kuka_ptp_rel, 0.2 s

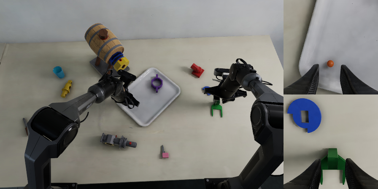R joints -7 118 -74 -1 53 1, 367 -349 42, -1 0 -100, -13 -99 0, 35. L joints -30 123 -81 -3 39 1, 384 63 37, 21 -13 -97, -51 -86 1, 31. Camera 2 -4 857, 44 -1 -90, -3 -100 0

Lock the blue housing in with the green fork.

R: PTP_REL {A1 0.02, A2 0.80, A3 0.44, A4 -0.01, A5 -1.25, A6 0.05}
R: GRIP(33.7)
L: PTP_REL {A1 0.04, A2 0.97, A3 -0.10, A4 -0.08, A5 -0.89, A6 0.13}
L: GRIP(31.2)
